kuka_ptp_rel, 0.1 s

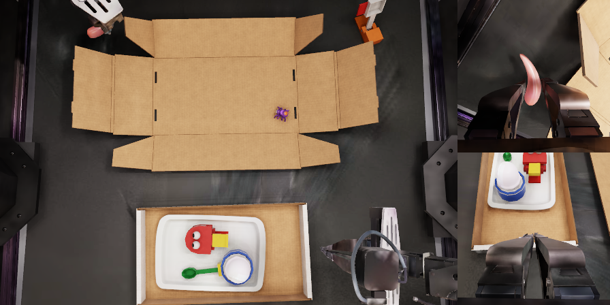R joints 36 -18 58 -66 27 91, -104 -157 116, 2 71 -71, 100 -2 1, 0. L joints 56 19 12 0 64 11, 325 253 50, -12 5 -99, -74 -67 5, 18. Camera -10 5 717, 12 0 -99, 0 -100 0

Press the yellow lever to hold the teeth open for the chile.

L: PTP_REL {A1 -0.24, A2 -1.19, A3 -0.46, A4 -0.08, A5 1.43, A6 2.26}
L: GRIP(0.0)
